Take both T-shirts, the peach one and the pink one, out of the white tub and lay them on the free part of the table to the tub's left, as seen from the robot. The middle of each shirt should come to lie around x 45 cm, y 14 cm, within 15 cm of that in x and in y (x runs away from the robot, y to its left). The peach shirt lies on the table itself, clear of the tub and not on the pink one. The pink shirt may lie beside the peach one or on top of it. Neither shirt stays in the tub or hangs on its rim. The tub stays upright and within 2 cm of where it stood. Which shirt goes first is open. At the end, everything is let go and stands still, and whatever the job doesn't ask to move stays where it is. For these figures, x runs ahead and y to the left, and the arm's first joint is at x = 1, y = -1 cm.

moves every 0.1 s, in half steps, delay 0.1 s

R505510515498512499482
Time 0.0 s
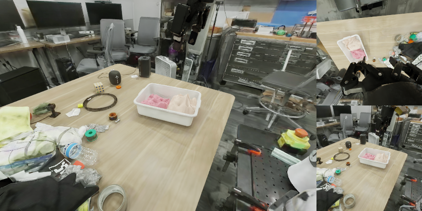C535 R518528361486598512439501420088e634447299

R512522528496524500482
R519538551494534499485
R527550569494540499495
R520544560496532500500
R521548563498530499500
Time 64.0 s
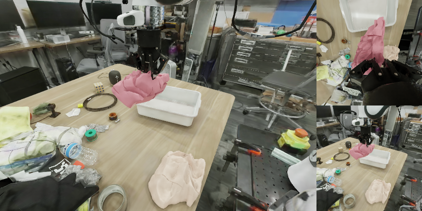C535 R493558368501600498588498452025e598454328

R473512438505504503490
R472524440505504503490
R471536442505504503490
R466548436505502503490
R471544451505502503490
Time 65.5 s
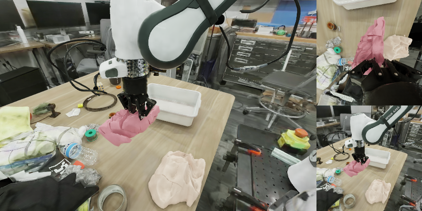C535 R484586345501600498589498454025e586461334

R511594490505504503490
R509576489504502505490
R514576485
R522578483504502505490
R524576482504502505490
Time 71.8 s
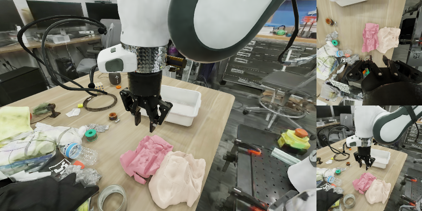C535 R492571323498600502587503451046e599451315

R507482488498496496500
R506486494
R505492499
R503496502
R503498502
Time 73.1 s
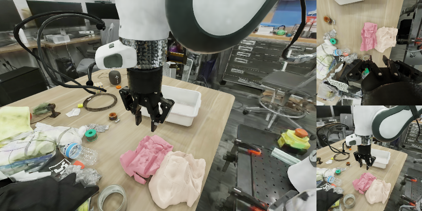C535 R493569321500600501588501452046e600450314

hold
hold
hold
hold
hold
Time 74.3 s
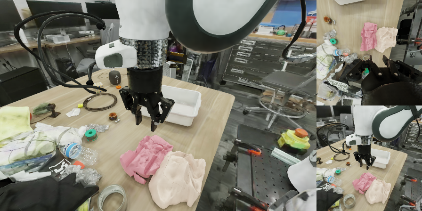C535 R493568321500600501588501452046e600450314

done
